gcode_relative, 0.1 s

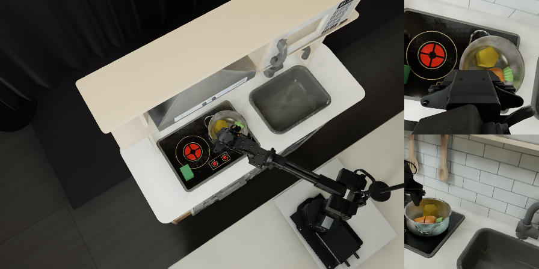R 352 139 88, 41 -5 -91, 14 -98 12, 33. Camera 169 348 953, 25 -18 -95, -58 -82 1

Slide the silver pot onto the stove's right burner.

G91 G1 X-18.2 Y-8.3 Z5.4 A0.0 B0.0 C0.0 S47.1
